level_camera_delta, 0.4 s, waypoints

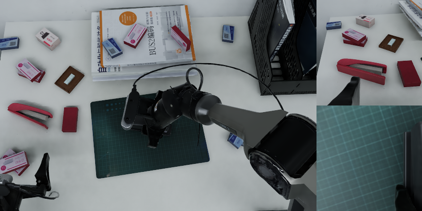R -24 818 279, -33 94 6, 17 0 98, 33. L -293 697 162, 2 32 95, 100 3 -3, 101. Camera 854, 0 93 38, 100 0 0

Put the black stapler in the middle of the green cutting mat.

R500514499501499500489
